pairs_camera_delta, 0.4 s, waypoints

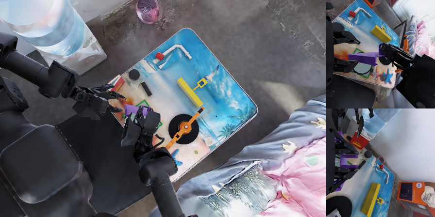R -73 8 1294, 1 -69 73, 94 26 23, 34. L -179 -22 1326, 73 18 66, -36 92 15, 46. Camera 1497, 0 -12 -99

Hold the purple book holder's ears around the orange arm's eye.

R: position x=+5 y=-9 z=+2 rotation rx=-1.1 ry=+0.0 rz=+1.8 grip=-34 | L: position x=+0 y=+0 z=+0 grip=-1
